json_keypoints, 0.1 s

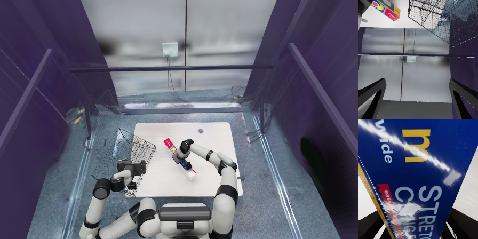R 438 31 47, 14 9 -99, -60 80 -1, 50. L 276 256 410, 78 1 -62, -2 100 -1, 89. Camera -94 8 1323, 57 2 -82, 1 -100 -2
{"right": {"points": [420.4, 20.4, 165.0, 458.4, 3.0, 47.2, 416.8, 58.9, 46.1]}, "left": {"points": [181.4, 254.9, 484.8, 274.5, 310.7, 409.9, 276.7, 201.2, 411.0]}}

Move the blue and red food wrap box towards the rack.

{"right": {"points": [407.4, 33.8, 165.3, 432.6, 33.5, 47.1, 416.3, 56.9, 47.0]}, "left": {"points": [181.4, 254.9, 484.8, 274.5, 310.3, 409.9, 276.7, 201.6, 411.0]}}
